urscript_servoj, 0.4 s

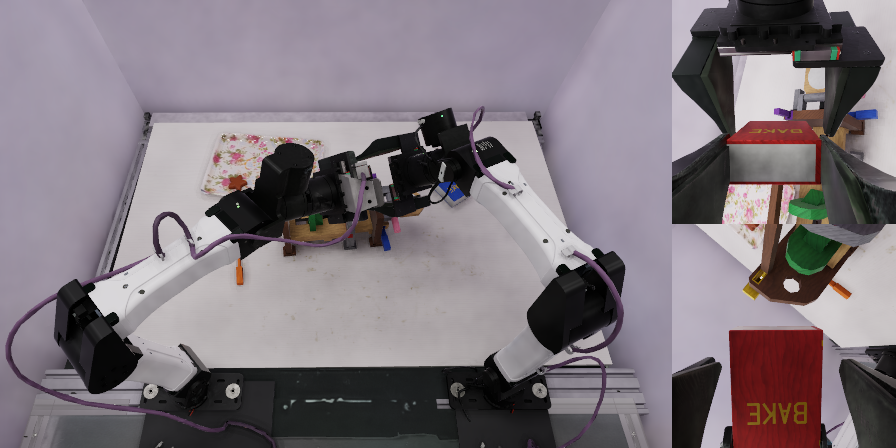R joints 25 92 88 -48 -22 97, 336 -44 261, 38 57 -73, -77 -24 -59, 86. L joints -46 79 73 -13 13 43, 297 -22 306, 48 -82 -31, -77 -22 -60, 62. Camera -189 24 952, 53 -1 -85, 0 -100 0
servoj([0.4328, 1.6015, 1.5434, -0.8453, -0.3870, 1.6872]) # right
rq_move(2) # right
servoj([-0.8006, 1.3805, 1.2712, -0.2186, 0.2339, 0.7541]) # left
rq_move(72) # left

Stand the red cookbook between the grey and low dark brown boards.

servoj([0.3637, 1.5455, 1.6641, -1.0855, -0.4816, 1.4993]) # right
rq_move(0) # right
servoj([-0.8014, 1.3771, 1.2648, -0.1933, 0.2327, 0.7596]) # left
rq_move(195) # left
